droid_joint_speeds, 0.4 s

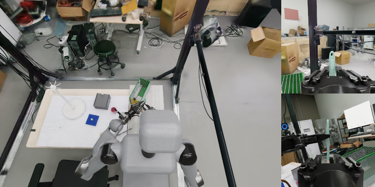R joints -87 73 17 123 22 -9 -23, 394 22 210, 71 71 1, 69 -68 -26, 32. L joints 80 -54 -18 -134 -28 16 13, 405 16 260, 70 -71 -9, -71 -70 0, 15. Camera -105 30 1365, 47 1 -88, 1 -100 -1

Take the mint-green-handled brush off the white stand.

[0.09, -0.07, -0.10, -0.03, 0.05, 0.01, 0.12, 0.65, 0.00, 0.00, 0.00, 0.00, 0.00, 0.00, 0.00, 1.00]
